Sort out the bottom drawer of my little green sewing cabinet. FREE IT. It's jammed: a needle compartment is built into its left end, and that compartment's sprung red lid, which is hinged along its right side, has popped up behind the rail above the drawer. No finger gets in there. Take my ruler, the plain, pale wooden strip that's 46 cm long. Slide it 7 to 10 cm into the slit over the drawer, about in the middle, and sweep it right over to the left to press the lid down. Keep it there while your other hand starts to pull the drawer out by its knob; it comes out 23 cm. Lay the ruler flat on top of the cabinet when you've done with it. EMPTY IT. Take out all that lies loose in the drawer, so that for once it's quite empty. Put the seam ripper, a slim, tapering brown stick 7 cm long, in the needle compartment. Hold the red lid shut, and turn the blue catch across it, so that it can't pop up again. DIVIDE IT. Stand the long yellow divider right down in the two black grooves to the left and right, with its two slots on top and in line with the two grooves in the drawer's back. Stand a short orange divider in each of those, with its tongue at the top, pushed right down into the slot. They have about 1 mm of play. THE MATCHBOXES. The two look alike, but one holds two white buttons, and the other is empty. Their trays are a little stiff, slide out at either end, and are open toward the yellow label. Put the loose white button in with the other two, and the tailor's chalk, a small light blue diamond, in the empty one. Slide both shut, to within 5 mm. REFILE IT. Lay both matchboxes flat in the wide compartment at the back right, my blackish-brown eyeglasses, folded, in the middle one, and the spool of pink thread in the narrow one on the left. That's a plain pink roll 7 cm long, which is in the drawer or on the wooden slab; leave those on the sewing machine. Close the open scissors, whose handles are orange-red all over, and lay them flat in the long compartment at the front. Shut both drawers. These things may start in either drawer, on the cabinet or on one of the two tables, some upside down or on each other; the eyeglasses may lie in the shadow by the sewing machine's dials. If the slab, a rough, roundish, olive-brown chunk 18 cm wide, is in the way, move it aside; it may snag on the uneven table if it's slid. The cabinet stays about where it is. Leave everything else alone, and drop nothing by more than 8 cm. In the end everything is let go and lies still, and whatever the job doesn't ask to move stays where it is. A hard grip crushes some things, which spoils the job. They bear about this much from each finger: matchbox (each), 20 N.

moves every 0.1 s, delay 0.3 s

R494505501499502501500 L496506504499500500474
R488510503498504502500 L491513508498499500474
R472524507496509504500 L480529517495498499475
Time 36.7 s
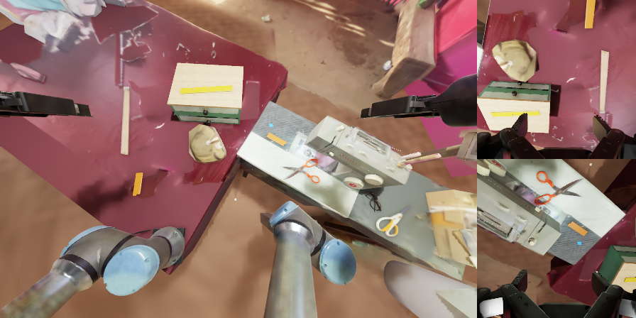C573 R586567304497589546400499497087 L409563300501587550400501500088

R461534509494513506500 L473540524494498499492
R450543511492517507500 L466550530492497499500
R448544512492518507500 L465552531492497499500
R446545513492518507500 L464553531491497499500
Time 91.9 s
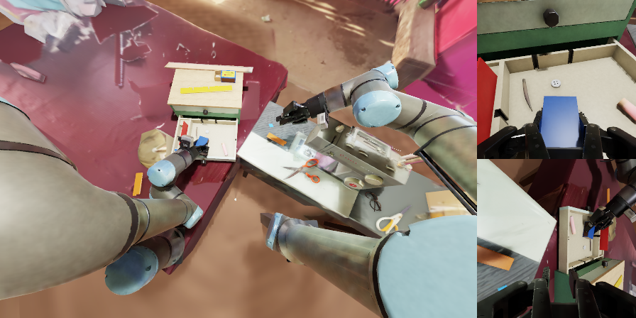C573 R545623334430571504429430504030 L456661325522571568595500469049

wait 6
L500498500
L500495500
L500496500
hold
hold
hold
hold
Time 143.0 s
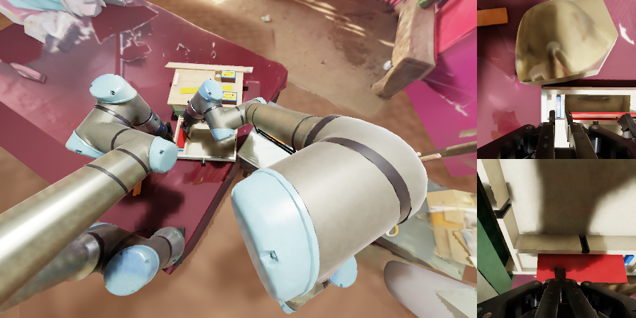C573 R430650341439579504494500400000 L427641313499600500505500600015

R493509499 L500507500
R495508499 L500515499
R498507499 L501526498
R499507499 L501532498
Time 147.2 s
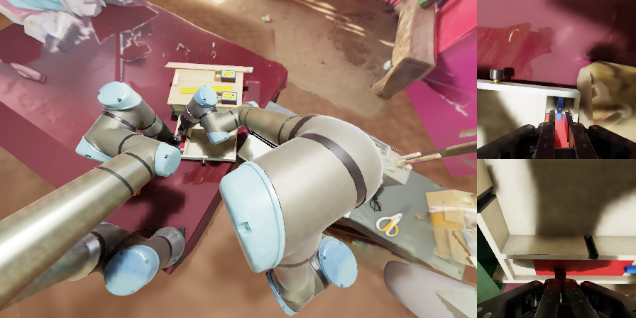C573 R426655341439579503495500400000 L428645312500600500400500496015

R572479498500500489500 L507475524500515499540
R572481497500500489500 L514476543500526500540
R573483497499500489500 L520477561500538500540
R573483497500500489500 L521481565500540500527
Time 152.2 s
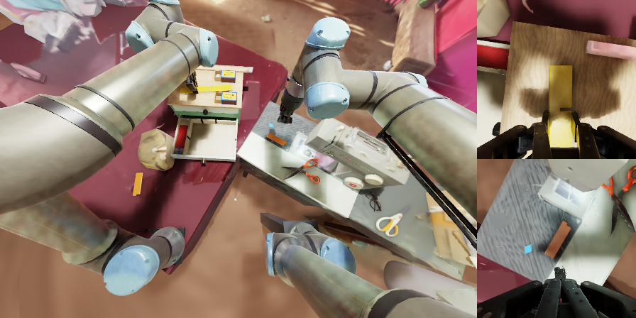C573 R547624335500600500495500400000 L451629381500600500492500600032

R485501496500491505526 L507470477501521491490
R465503490502480510525 L511478458503536484490
R451505485504471515512 L513490450505543480490
R436507480507462519500 L514500443509548477490
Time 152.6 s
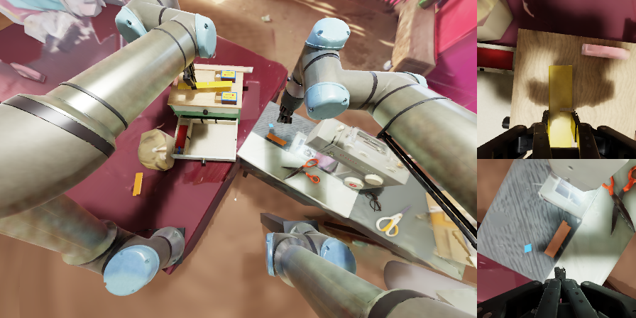C573 R545625334498600500499500400014 L452620377505600500503500600032

R431507479509458520500 L514501444512548477490
R426507478513457520500 L514503443516547477490
R427507478515458521500 L514504443518545477490
R427507478519460521500 L514507443522543477490
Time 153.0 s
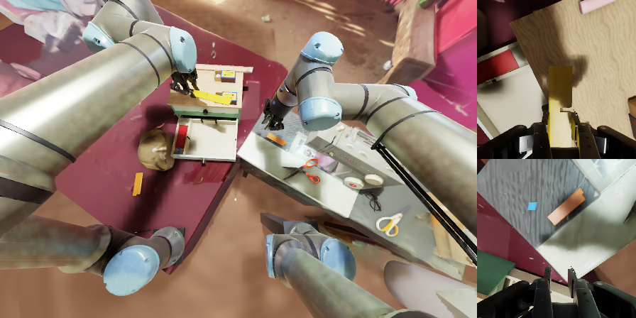C573 R524627328476597502540511409026 L457617358532595499555482582032

R427507479521461521500 L514509443525541477490
R429508479523464520500 L513522447526537478490
R432508479523466519500 L512533452525532480490
R442509482521473515500 L507546471516519488490
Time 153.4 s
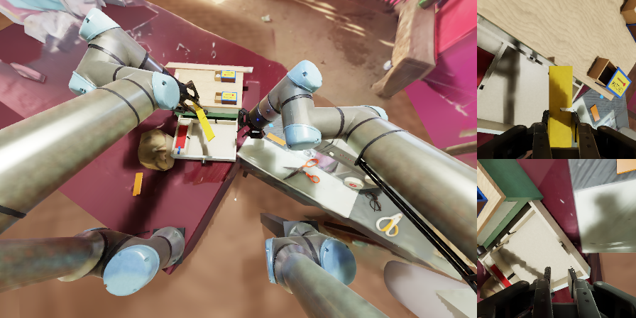C573 R501629321453588503570539440026 L462619340554584498577451540032

R450509485519478512500 L503550487507508495490
R467510492511488507500 L500541499
R478510495505494504500 L499529498
R491507499 L499513499
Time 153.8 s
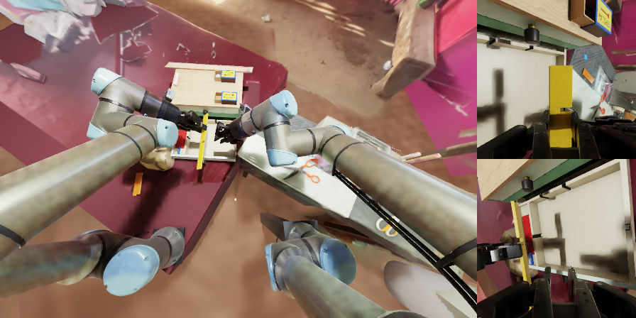C573 R476632314432573504573568489026 L465633326571571497571429496032

R496503499 L500507499
L500502499
L500502499
L500502499
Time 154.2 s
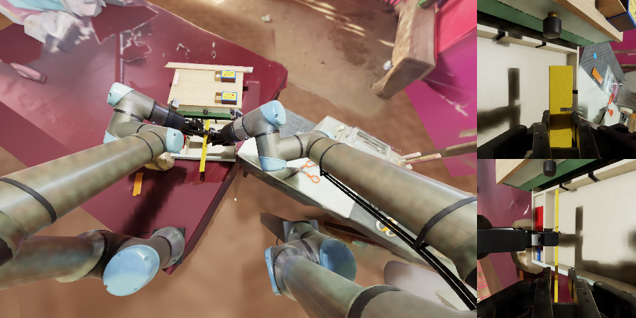C573 R471634313429571504571571496026 L465640326570571497571429496032

L500502499
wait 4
R496504500
R493507501
R489511501
R487512502
R488511502
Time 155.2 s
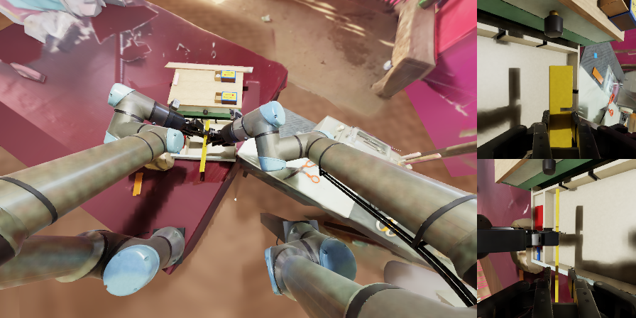C573 R469636312429571503571571496026 L465640325570571497571429496032

R491509502
R496504502501500500474
R498502501501500500474
R500499501500500500475
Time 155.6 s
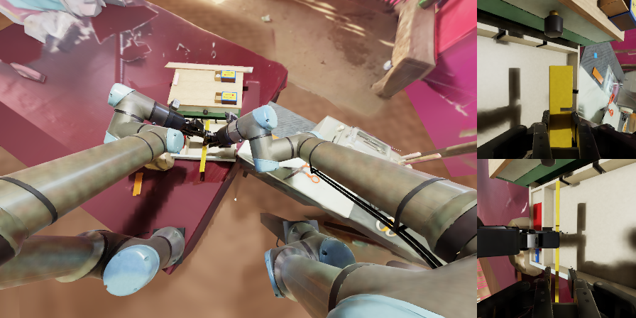C573 R465640313429571503571571496026 L465640325570571497571429496032

R500500501500500500491
R500500501500500500494
R500500501500500500494
R501500501500500500494
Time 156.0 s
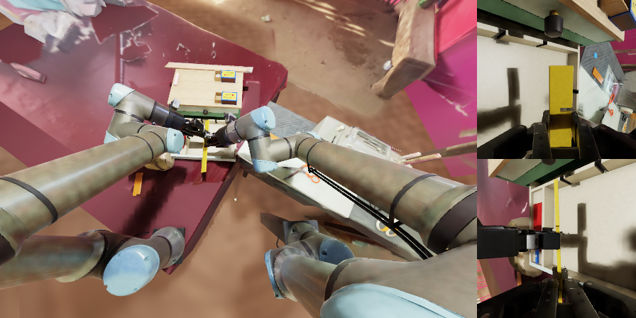C573 R465640313429571503570571496005 L465640325570571497571429497032

R501500501
R501500501
R500500501
hold
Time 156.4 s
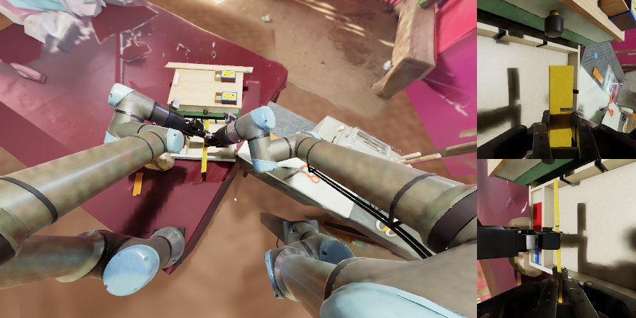C573 R465640313429571503570571496005 L465640325570571497571430496032

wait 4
L500500500500500500519
L500500500500500500519
L500500500500500500519
L500500500500500500513
hold
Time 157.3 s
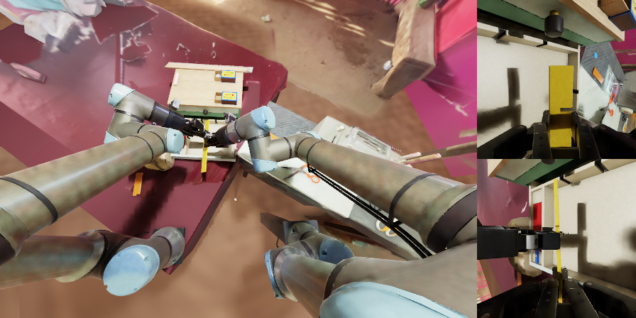C573 R465640313429571503570571496005 L465640325570571497571429496037

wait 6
L494494500
L488487501
R500492500498502499494 L467480505500499504506
R500484500497504499494 L451478508500499509506
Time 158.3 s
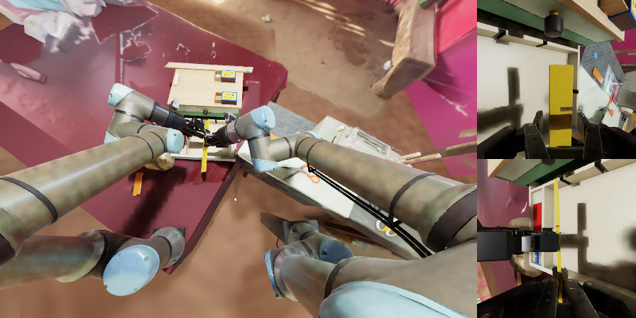C573 R465640313429571503570571496005 L465640325570571496571430497050

R501481500484518497494 L435482512500498515506
R500485500472530495494 L432487513500498518500
R500490501463541493494 L430490514499498519500
R500492502464542493494 L430490514499498519500
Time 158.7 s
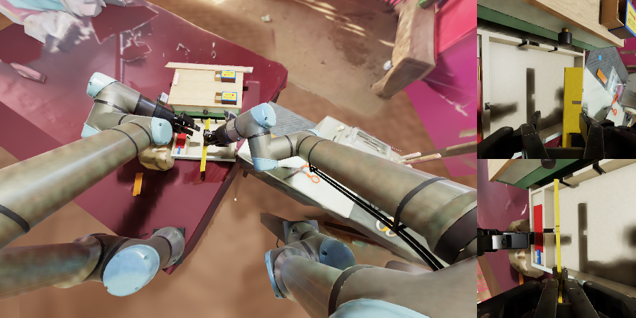C573 R465636313431572504571569487006 L449633327563577497577437498056

R501493501465544493494 L429490515500497519500
R501493501466544493494 L429491515500497520500
R500493501468546492494 L429491514500497520500
R500494502469547492494 L429491514500497520500
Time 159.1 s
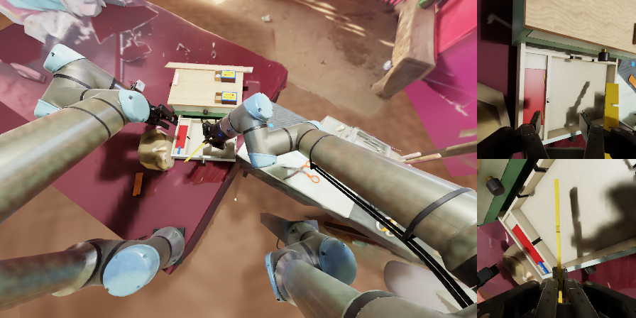C573 R465634314439579503551542425005 L423630333543590498590457501056

R500494501471548492494 L429492514500497519500
R501495501471548493494 L430491514500497519500
R500495501473549493494 L439492513501498517500
R500495502475550492494 L447493510501498515500
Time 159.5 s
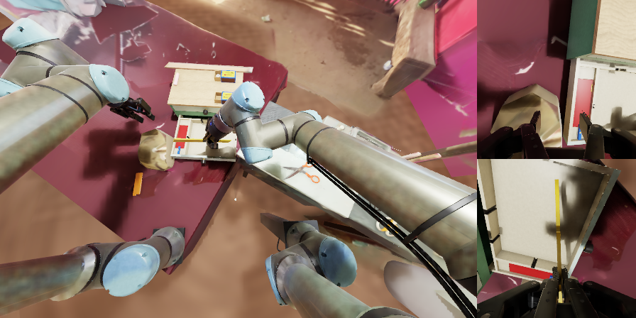C573 R466632315450586503498502400005 L397627338519598499598482505056

R500497501476551492494 L464496507501499510500
R501497501477551492494 L475497505500499506500
R501497501479552492494 L490499503
R500497501481553491494 L496499502
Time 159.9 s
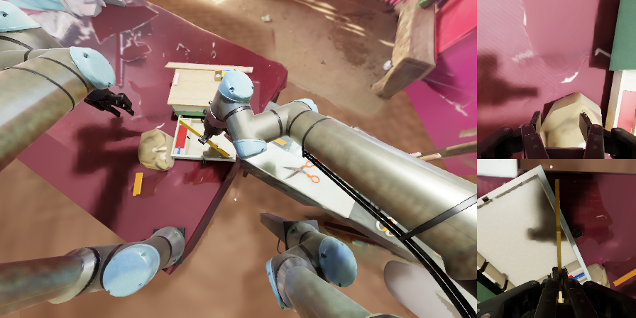C573 R466630316460592502438475425005 L377624342499600500600501507056

R500498502483554491494
R500499502484554492494
R501499503486554492494
R501499502487554492494
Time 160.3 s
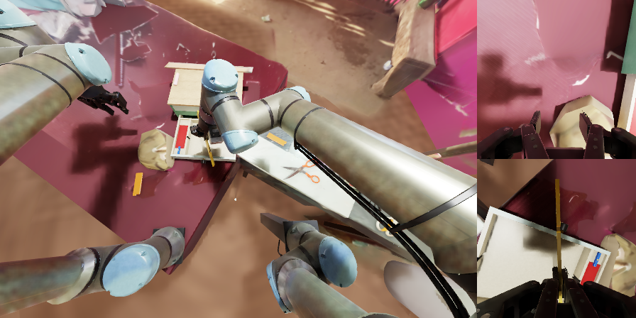C573 R467629317472596502405472488005 L375624342497600500600503507056

R501500503489555491494
R500502503490556491494
R500504505492556491494
R501506506494555492494
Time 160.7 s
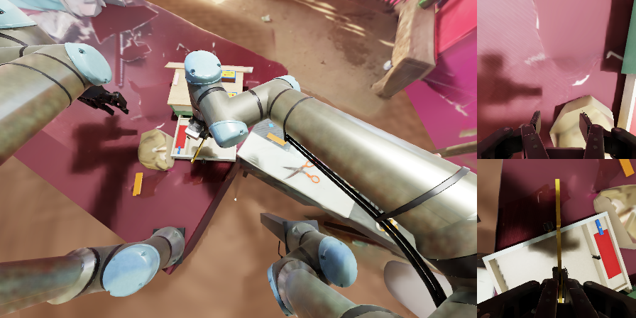C573 R467629318483599501419486557005 L375624342497600500600503507056

R501513510496554492494
R501521512497553491494
R501532517498534494494
R501540519499515497494
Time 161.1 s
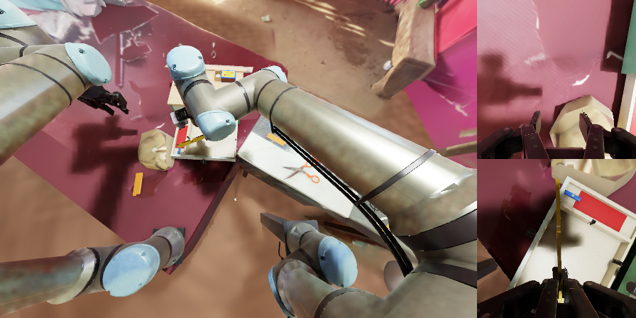C573 R468631321494600500475498597005 L375624342497600500600503507056

R501534516
R501526510
R501516505
R500515503
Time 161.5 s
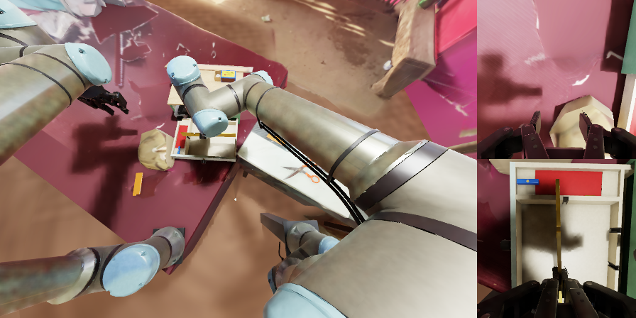C573 R468643328500600500506500600005 L375624342497600500600503507056

R500509501
R500505500
hold
hold
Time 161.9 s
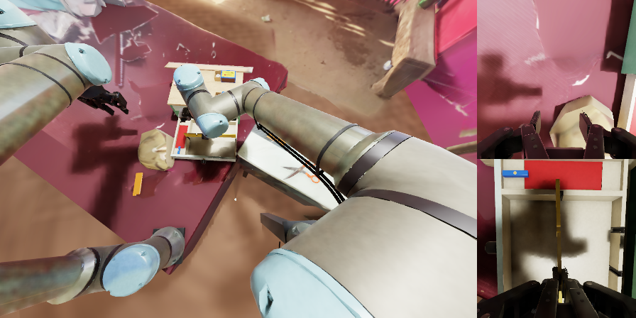C573 R468648329500600500506500600005 L375624342497600500600503507056

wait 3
R500499500500502500494
R500499501500504500494
R500501501500504500494
R500502501
R499503500
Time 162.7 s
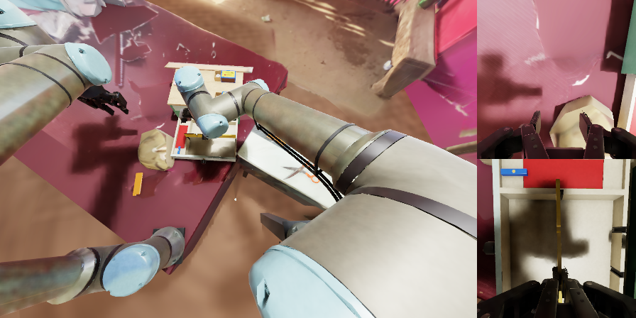C573 R468648329500600499507501600005 L375624342497600500600503507056

R500503500
R500502500
hold
hold
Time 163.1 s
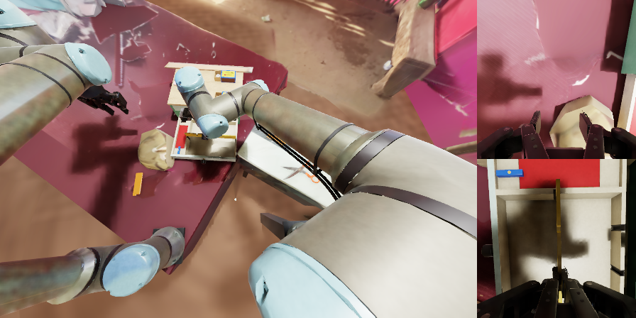C573 R468649329500600500509500600005 L375624342497600500600503507056

hold
R500500500500500497494
R500500499500499494494
R499501499500499494494
R499503499
R499505500
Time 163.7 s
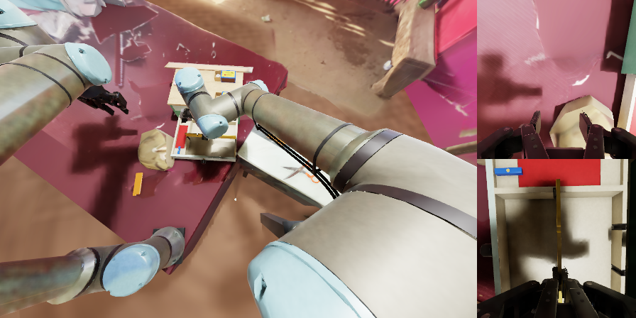C573 R468650329503600499509500600005 L375624342497600500600503507056

R499505500
R499506500
R500506500
R499504500
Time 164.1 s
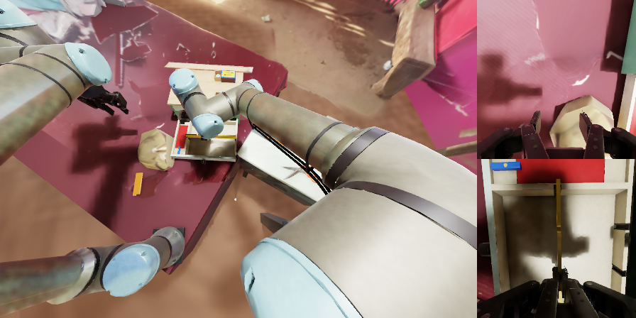C573 R468651329506600499508500600005 L375624342497600500600503507056

R498502499
R498502499500500502494
R499503500501500503494
R500504500500500504494
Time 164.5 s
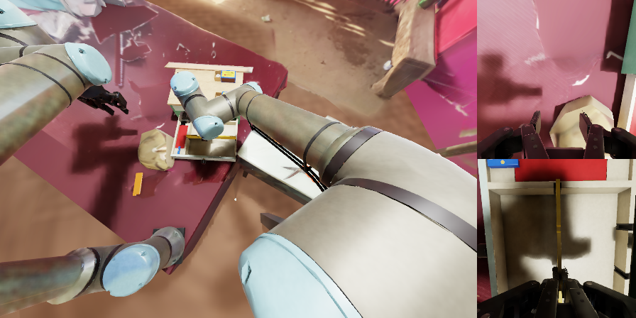C573 R468653329506600499508500600005 L375624342497600500600503507056

R500502500501500504494
R500502500
R500503500
hold
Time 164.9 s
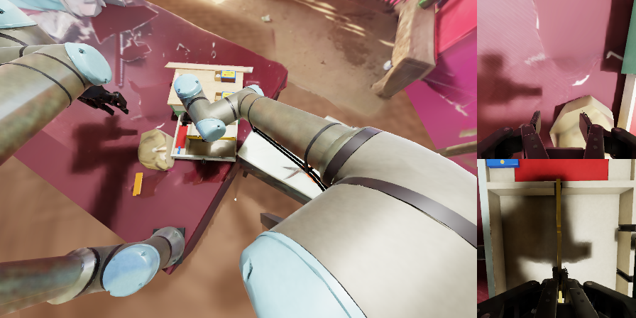C573 R468655329502600499509500600005 L375624342497600500600503507056

hold
hold
hold
R501503500499500499494
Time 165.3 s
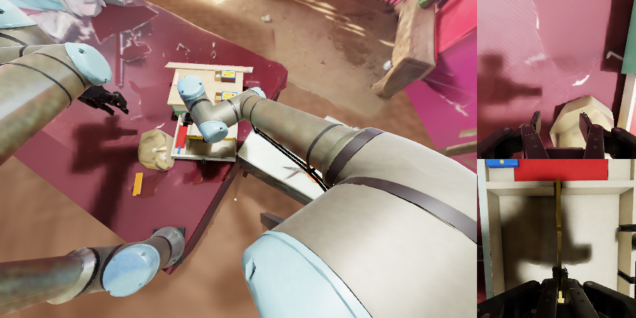C573 R468655329501600500509500600005 L375624342497600500600503507056

R501507500
R501509500
R500508501
R500508500
R500508500
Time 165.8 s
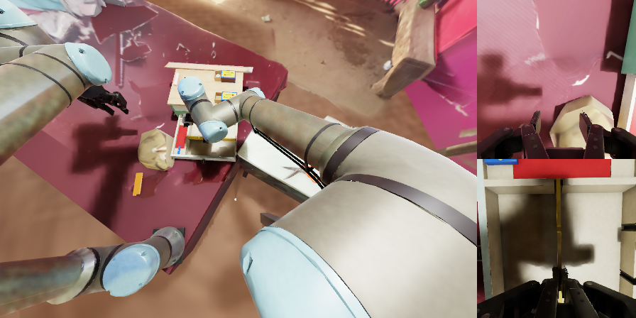C573 R468657329502600499508501600005 L375624342497600500600503507056

R500505500500500499514
R500502500500500499510
R500500500500500499510
hold
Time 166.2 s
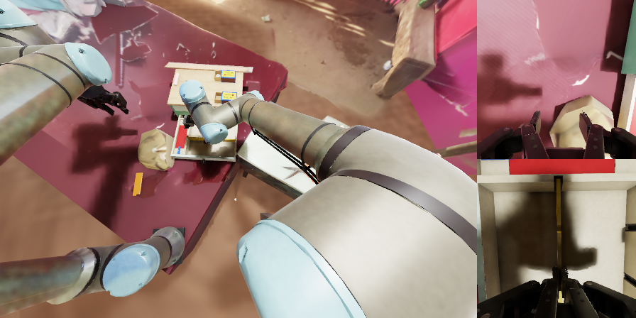C573 R468660329502600499508501600005 L375624342497600500600503507056

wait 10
R500496500 L500504490
R500492500 L501508481
R506481501 L502519458
R513472502 L503525444
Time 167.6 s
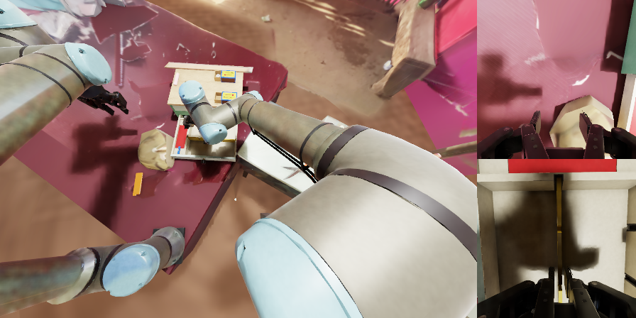C573 R468660329503600499508501600015 L375624342497600500600503507056

R536467504 L503531430
R555468504501500501500 L504531430
R569471504 L504532428
R569472504 L504531429
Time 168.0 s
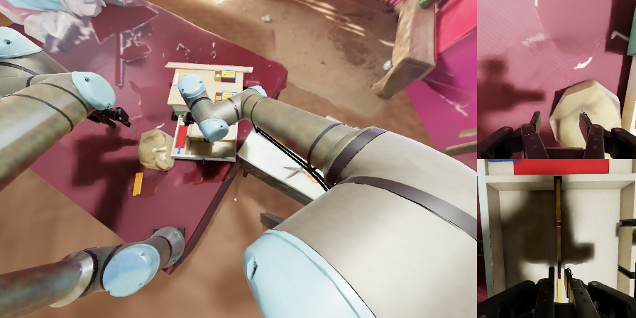C573 R473652329503600499508501600015 L376632324497600500600503507056

R569474505 L504531429
R570474505 L504531429
R570474505500500501500 L504532429
R570474504 L504532429
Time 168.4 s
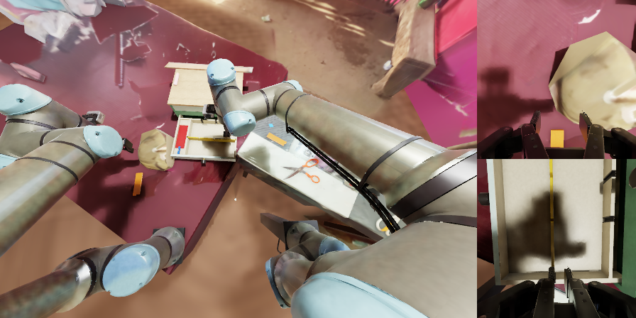C573 R498642331502600500508500600015 L377643298497600500600503507056

R570474504 L504532437
R570474504 L503531443
R563477504500500501500 L502526467
R556479503 L501522484
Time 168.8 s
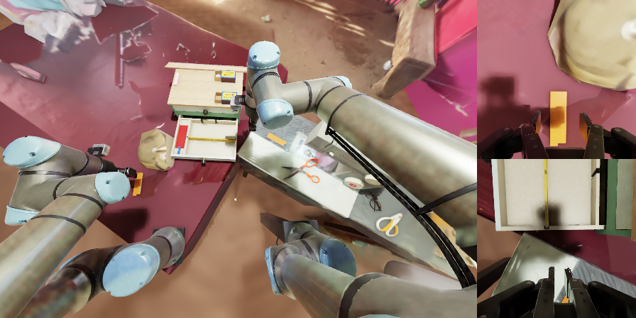C573 R523633333501600500508500600015 L379655272497600500600503507056

R538486501 L500513498
R526490501 L500507498
R511495501
R505497500
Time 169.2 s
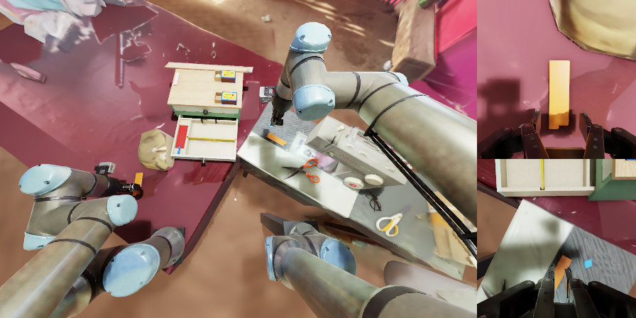C573 R544625334500600499508501600015 L379663264497600500600503507056

hold
hold
hold
hold
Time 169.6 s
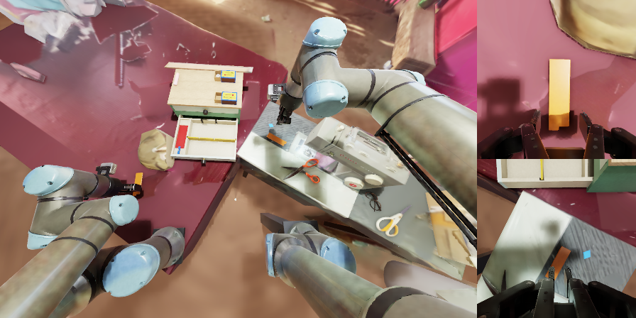C573 R547624334500600499508500600015 L379663264497600500600503507056

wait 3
L500505498
L499510497
L499512498
L499511499
L500506500500500500460
L500503499500500500460
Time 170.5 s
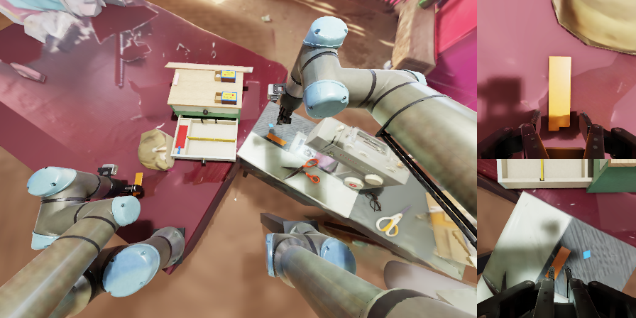C573 R547624334500600500508500600015 L379666263497600500600503507056

L500500500500500501460
L500500500500500501461
L500500500500500500469
L500500500500500500469
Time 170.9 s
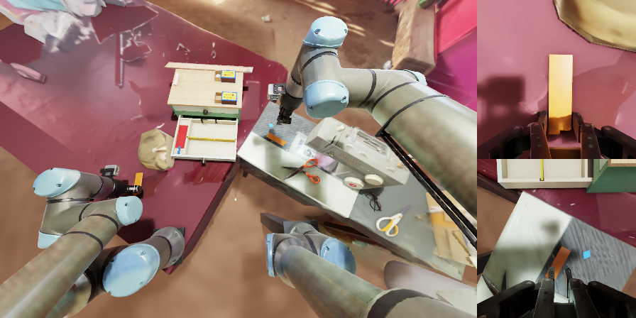C573 R547624334500600500508500600015 L379668263497600500600503508035

L500500500500500500469
hold
hold
hold
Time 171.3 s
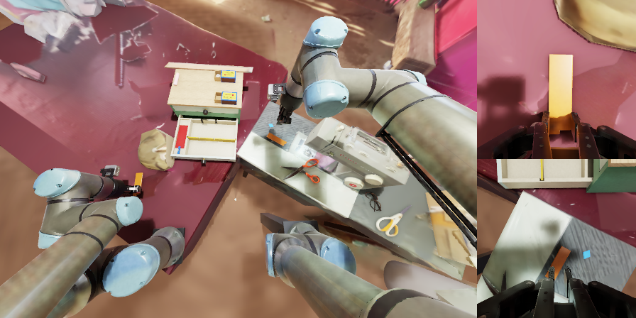C573 R547624334500600500508500600015 L379668263497600500600503508031

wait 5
L500496500
L500492500
L500488501
L499487502
L499475502
